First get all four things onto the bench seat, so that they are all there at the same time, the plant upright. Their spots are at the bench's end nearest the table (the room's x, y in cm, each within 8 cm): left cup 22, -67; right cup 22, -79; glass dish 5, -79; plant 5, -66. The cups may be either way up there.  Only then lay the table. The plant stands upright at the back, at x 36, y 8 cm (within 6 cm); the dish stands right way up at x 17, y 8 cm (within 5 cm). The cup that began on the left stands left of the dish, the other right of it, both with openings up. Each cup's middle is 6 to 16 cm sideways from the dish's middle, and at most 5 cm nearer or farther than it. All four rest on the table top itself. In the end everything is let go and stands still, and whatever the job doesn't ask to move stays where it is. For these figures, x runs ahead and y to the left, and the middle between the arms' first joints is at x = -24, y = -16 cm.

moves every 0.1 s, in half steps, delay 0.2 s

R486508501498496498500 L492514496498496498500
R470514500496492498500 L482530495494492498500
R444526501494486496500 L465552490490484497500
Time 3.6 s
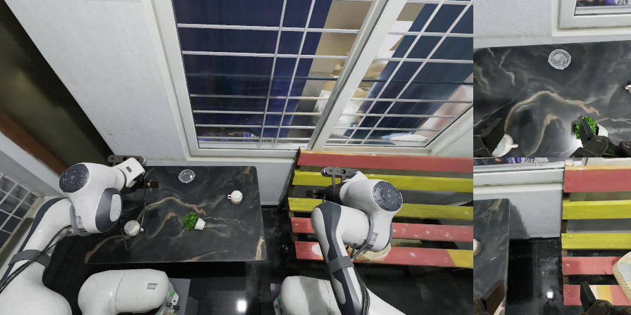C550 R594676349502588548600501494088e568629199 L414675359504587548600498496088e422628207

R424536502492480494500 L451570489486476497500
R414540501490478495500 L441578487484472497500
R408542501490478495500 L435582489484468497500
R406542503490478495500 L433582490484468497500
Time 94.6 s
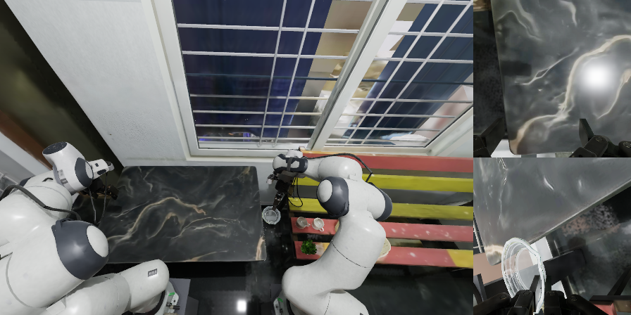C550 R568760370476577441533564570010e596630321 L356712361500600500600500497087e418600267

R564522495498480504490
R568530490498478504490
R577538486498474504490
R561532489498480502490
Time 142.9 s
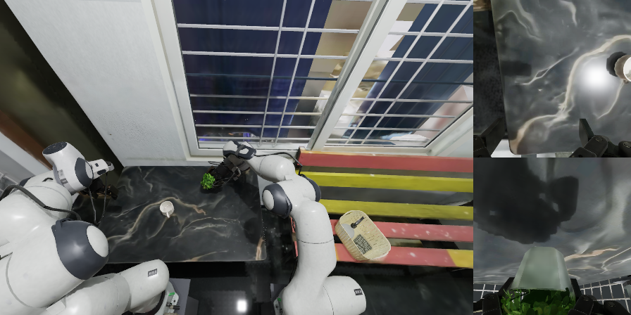C550 R461751406429560463545499411067e556652335 L355712361500600500600500497087e418600267

R398494542500526504490
R396496544500526504490
R414496533502520504490
R427512526502516506490
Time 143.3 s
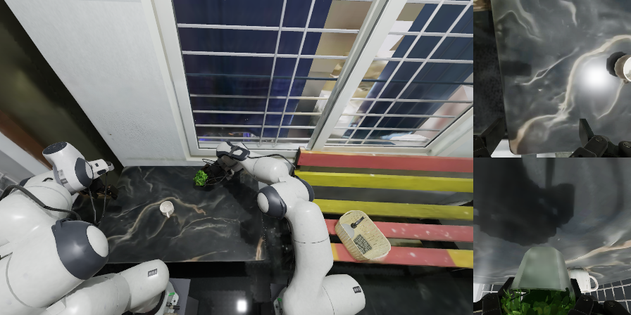C550 R452751410426560470536498407067e552655335 L355712361500600500600500497087e418600267

R441522521502512506490
R449528521500512506490
R451526519500510506490
R455518516502510506490
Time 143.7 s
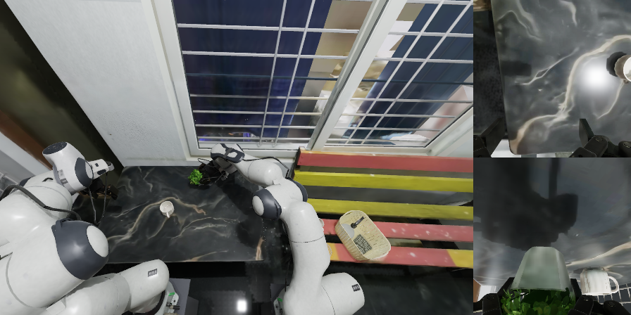C550 R445754413424560475530499405067e548659335 L355712361500600500600500497087e418600267

R459512512502508504490
R462508508502506504490
R464506504502504504490
R466506504502504504490
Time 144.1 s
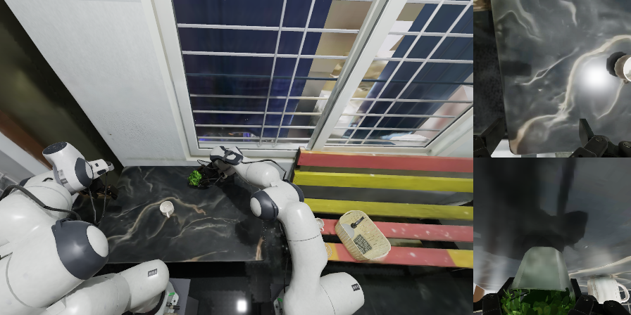C550 R443759415423560477528498404067e546664336 L355712361500600500600500497087e418600267

R468510504502504504490
R468508504502504504490
R470504504504504504490
R470502502
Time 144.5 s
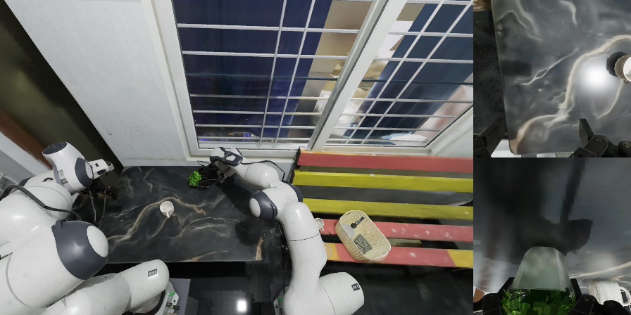C550 R443761415423559477527498404067e546666336 L355712361500600500600500497087e418600267

R472502500
R472502500
R472502500
R474502497
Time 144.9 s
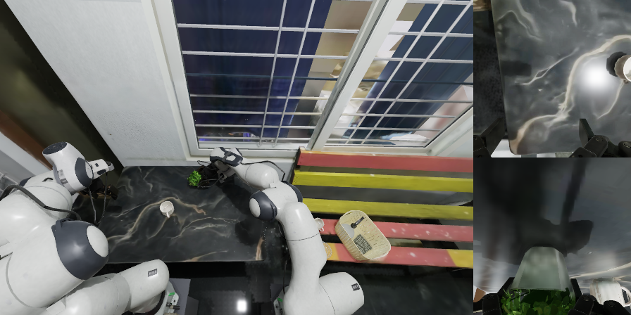C550 R442761416423559477527498404067e546667336 L355712361500600500600500497087e418600267

R482502499
R492502500
R502502504
R508502506
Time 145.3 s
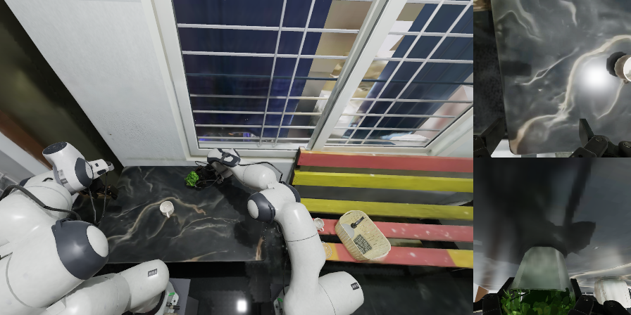C550 R438761415422559479525499403067e544667336 L355712361500600500600500497087e418600267

R510502503
R508502502
R506502500
R506502500
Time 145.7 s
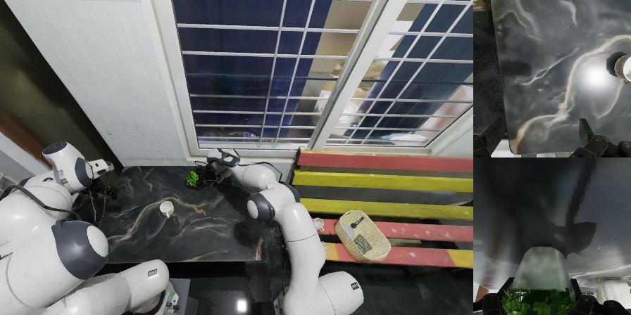C550 R438761416422558479525500403067e544667336 L355712361500600500600500497087e418600267

R506502498
R504502498
R504502496
R504502496
R502502496498498500522
R502502496498498500522
R502502496498498500522
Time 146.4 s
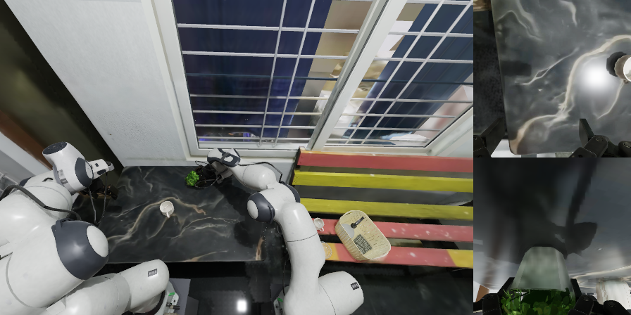C550 R439761416422559479526500403067e544667336 L355712361500600500600500497087e418600267

R498500498500500500513
R494492498
R492488500
R494488502
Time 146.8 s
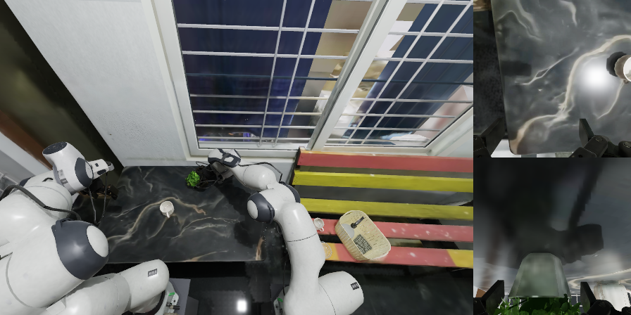C550 R440763415422559478526499403088e544668336 L355712361500600500600500497087e418600267

R494488502
R498492502
R498494500
R500496498
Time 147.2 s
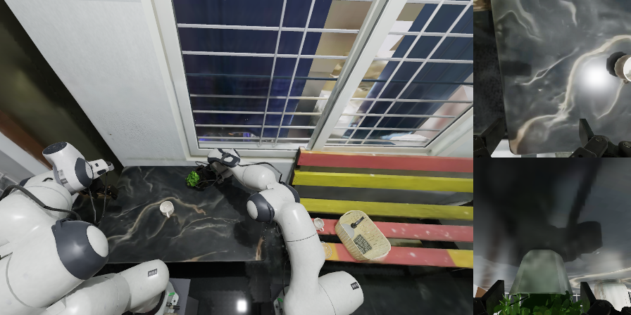C550 R439762416422559479526500404088e544668336 L355712361500600500600500497087e418600267

R514488503
R528480506
R563462513
R593446513498500498500
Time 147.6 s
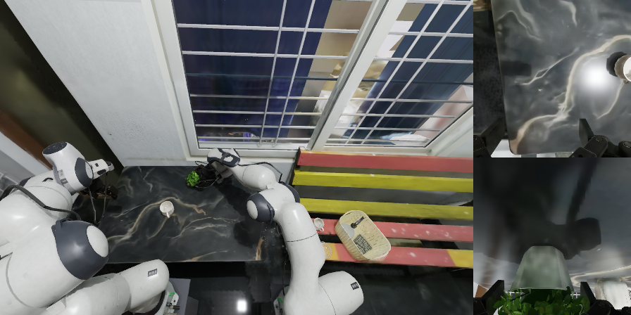C550 R439760416422558479526501403088e545667336 L355712361500600500600500497087e418600267

R614454498496496494500
R625464479493494490500
R618482466495492486500
R614500452495490482500
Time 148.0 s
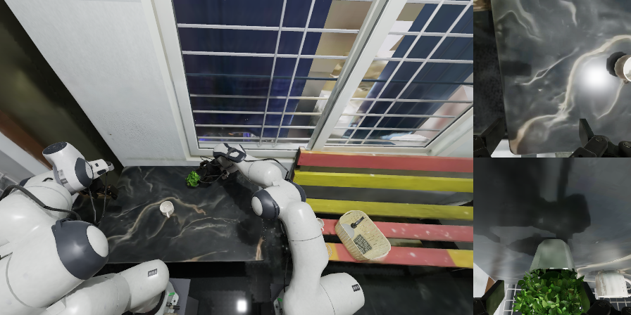C550 R450753421421558480525501403088e549661336 L355712361500600500600500497087e418600267

R609512444495488480500
R609516440495488480500
R587514449495490484500
R591512449495492484500
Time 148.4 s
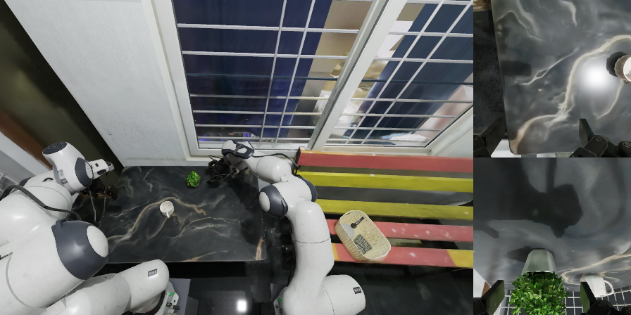C550 R462752418425562477528498404088e554653335 L355712361500600500600500497087e418600267

R597510449495490484500
R607510446495490482500
R592504455495492486500
R594502453495492484500
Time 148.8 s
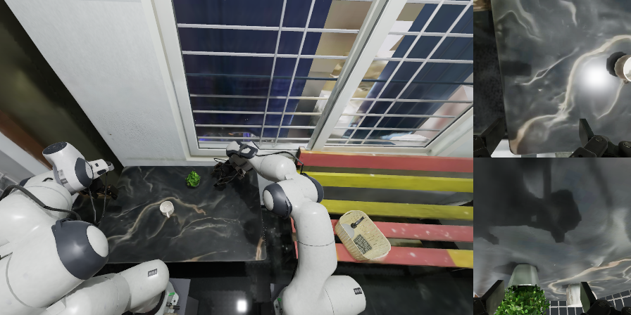C550 R473755413430567474530495405088e557648333 L355712361500600500600500497087e418600267

R597504451495490484500
R605506446495490482500
R588504455495492486500
R592502455495492486460
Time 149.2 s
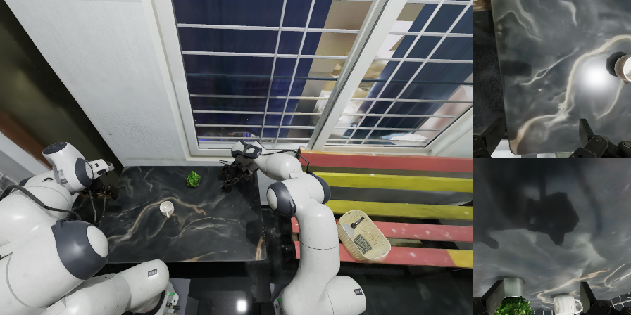C550 R485756409436571471533491406088e560643332 L355712361500600500600500497087e418600267

R596502453495490484460
R605502448495490482460
R588500455495492486460
R590498455495492486475
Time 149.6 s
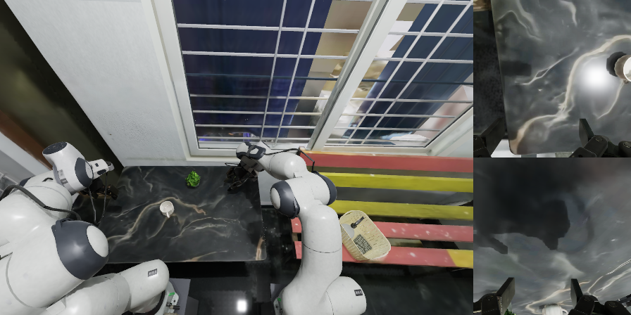C550 R496757405441574468535488407060e562639330 L355712361500600500600500497087e418600267

R596498453495492484482
R605500448495492482500
R588498455495492486500
R590498455495492486500
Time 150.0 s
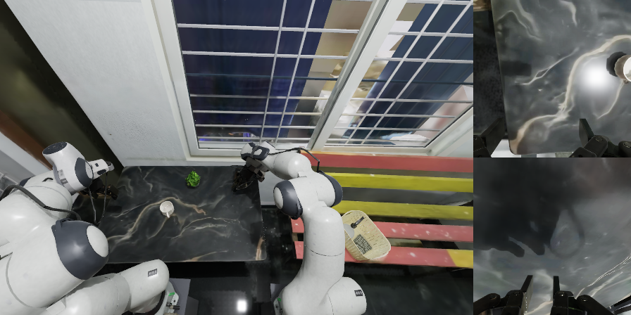C550 R507757401447578465537484409027e564635328 L355712361500600500600500497087e418600267

R594498453495492486500
R603500450493492484500
R586498457495494488500
R590496455495494488500
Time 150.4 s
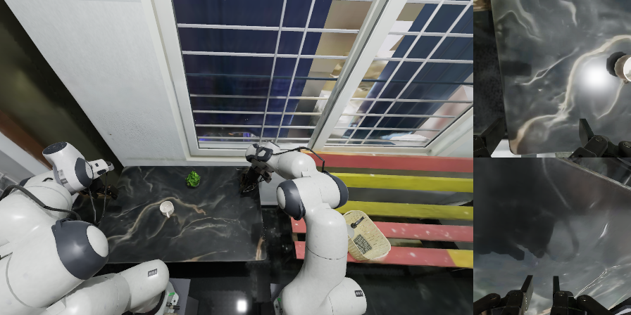C550 R519758397454580463539480410027e566632326 L355712361500600500600500497087e418600267

R594496455495492486500
R603496450495490484500
R584494457495492486500
R586496455495494486500
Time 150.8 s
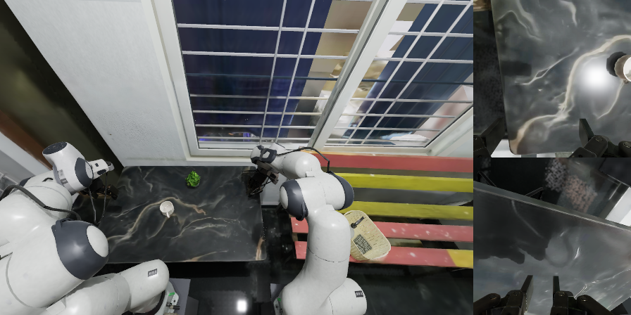C550 R530759393459582460540477411027e568630324 L355712361500600500600500497087e418600267

R590500453495492486500
R601502450495492484500
R584500457495494488500
R584506457495494488500
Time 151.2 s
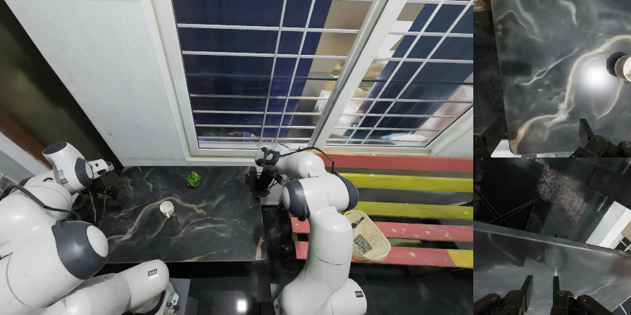C550 R541760389466584458541473413027e569628322 L355712361500600500600500497087e418600267

R588512457495494486500
R598518455495492484500
R578514462495494488500
R580518464497494488500
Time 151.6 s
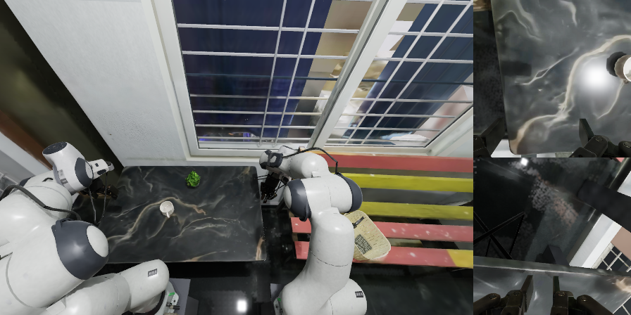C550 R554763384474585455542468415027e571627322 L355712361500600500600500497087e418600267

R586522465497494486500
R596528463497492484500
R580524470499494488500
R580528470499494488500
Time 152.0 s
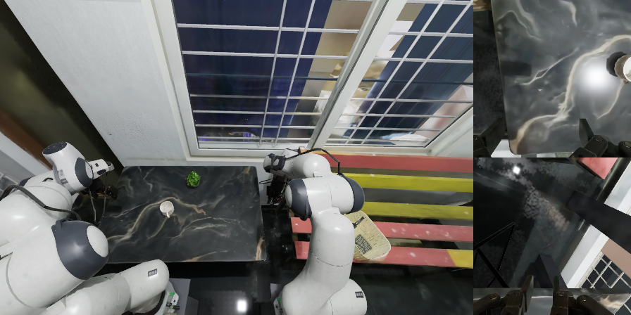C550 R563765380479585453542464417027e572627322 L355712361500600500600500497087e418600267

R586532467499494486500
R596538465497492484500
R581532472497494488500
R583536472497494488500
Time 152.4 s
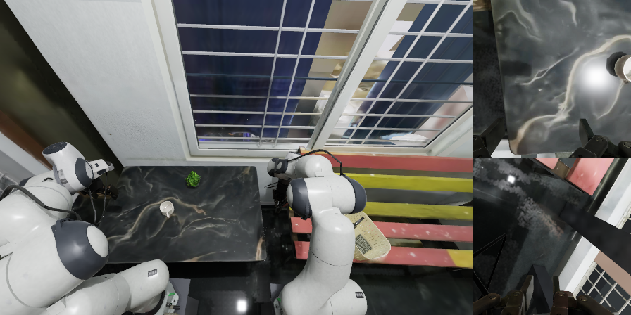C550 R573769376485586451543461418027e573627322 L355712361500600500600500497087e418600267

R587538471497492486500
R596542467497492484500
R579534472499494486500
R581536472499494488500
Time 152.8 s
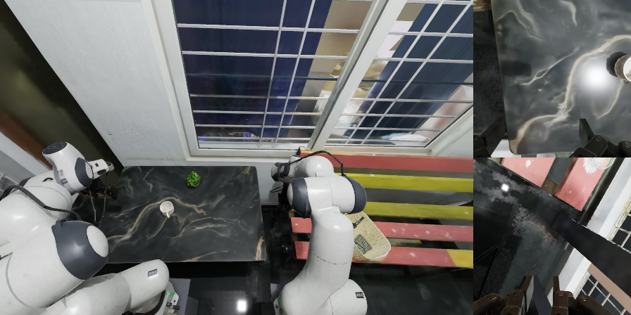C550 R583773372491586450543458420027e574628323 L355712361500600500600500497087e418600267

R586536469497492486500
R596540467497492484500
R581534472497494488500
R583538472497494488500
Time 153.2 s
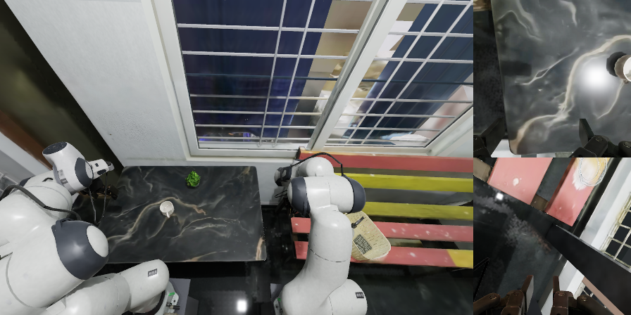C550 R594778369497586449542454422027e575630325 L355712361500600500600500497087e418600267

R587540471497492486500
R596542467497492484500
R579534472497492488500
R581538472497492488500
